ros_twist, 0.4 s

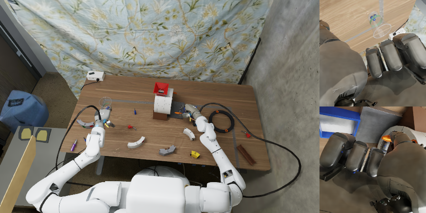R 625 -111 112, 8 55 -83, -98 20 4, 9, tips -30 -163 230, -29 -179 230, -9 -152 134, 12 -153 130, 32 -157 124. L 497 356 191, 24 10 -97, 90 36 26, 95, tips -66 118 226, -70 232 225, -23 155 128, -2 156 126, 18 164 119. Camera -106 5 1329, 54 2 -84, 6 -100 1

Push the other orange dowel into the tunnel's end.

right_twist: {linear: {x: 0.002, y: 0.020, z: 0.000}, angular: {x: 0.00, y: 0.00, z: 0.00}}
right_gripper: {position: 0.000}
right_thumb: {thumb_x: 0.000, thumb_y: 0.000, thumb_z: 0.000}
right_index: {index_x: 0.000, index_y: 0.000, index_z: 0.000}
right_middle: {middle_x: 0.000, middle_y: 0.000, middle_z: 0.000}
right_ring: {ring_x: 0.000, ring_y: 0.000, ring_z: 0.000}
right_little: {little_x: 0.000, little_y: 0.000, little_z: 0.000}
left_twist: {linear: {x: 0.000, y: 0.000, z: 0.000}, angular: {x: 0.00, y: 0.00, z: 0.00}}
left_gripper: {position: 0.095}
left_thumb: {thumb_x: 0.000, thumb_y: 0.000, thumb_z: 0.000}
left_index: {index_x: 0.000, index_y: 0.000, index_z: 0.000}
left_middle: {middle_x: 0.000, middle_y: 0.000, middle_z: 0.000}
left_ring: {ring_x: 0.000, ring_y: 0.000, ring_z: 0.000}
left_little: {little_x: 0.000, little_y: 0.000, little_z: 0.000}
